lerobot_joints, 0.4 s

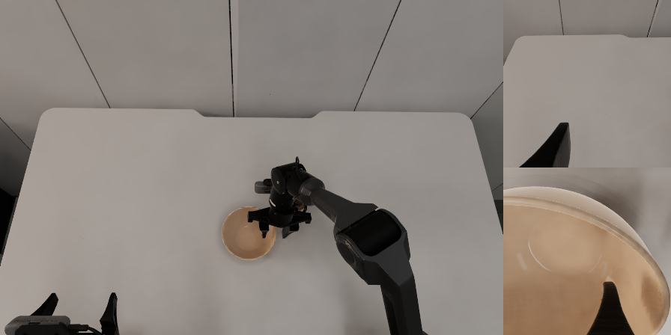R joints 27 131 -86 15 60 19, 302 -67 59, -26 13 -96, 0 -99 -13, 45. L joints -6 0 -26 -4 60 4, 114 298 300, 88 -3 -47, -2 -100 3, 100. Camera 24 14 1043, 42 -3 -91, -2 -100 2
{"right_j1.pos": 27.2, "right_j2.pos": 131.5, "right_j3.pos": -86.2, "right_j4.pos": 15.2, "right_j5.pos": 59.6, "right_j6.pos": 18.8, "right_grip.pos": 45, "left_j1.pos": -5.6, "left_j2.pos": 0.4, "left_j3.pos": -26.0, "left_j4.pos": -3.8, "left_j5.pos": 59.6, "left_j6.pos": 3.8, "left_grip.pos": 100}

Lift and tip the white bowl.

{"right_j1.pos": 27.2, "right_j2.pos": 131.5, "right_j3.pos": -86.3, "right_j4.pos": 15.3, "right_j5.pos": 59.9, "right_j6.pos": 18.7, "right_grip.pos": 0, "left_j1.pos": -5.6, "left_j2.pos": 0.4, "left_j3.pos": -26.0, "left_j4.pos": -3.8, "left_j5.pos": 59.6, "left_j6.pos": 3.8, "left_grip.pos": 100}
